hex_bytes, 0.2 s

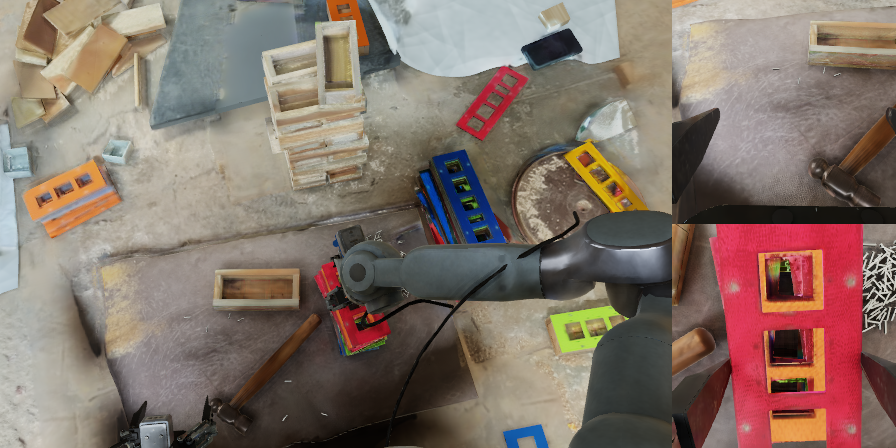R 39 1076 339, -5 99 17, 94 -1 34, 82. L -267 973 130, -8 59 80, 100 1 9, 101. Camera 1161, 0 91 42, 100 0 0

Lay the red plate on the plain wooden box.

8207C379E807802800995800800800800800800000
